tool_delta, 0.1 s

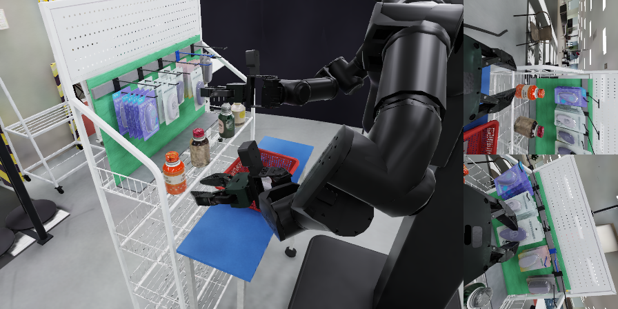R -99 377 985, -92 10 38, 40 26 88, 38. L -95 530 659, -86 30 41, 43 0 90, 50. Camera 618, 0 54 84, 100 0 0

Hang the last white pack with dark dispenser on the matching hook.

R498501505500500500485 L500500500500500500501
